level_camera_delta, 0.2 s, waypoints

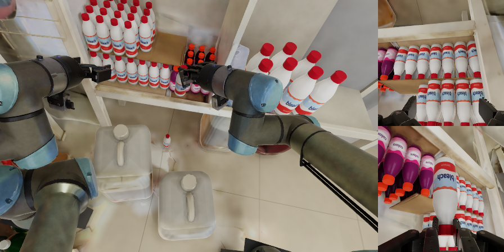R 55 499 476, -52 53 66, -79 0 -62, 22. L -209 488 451, 22 57 79, -97 3 24, 88. Camera 1201, 12 87 48, 99 -14 0

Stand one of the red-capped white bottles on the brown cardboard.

R484447556500510500478
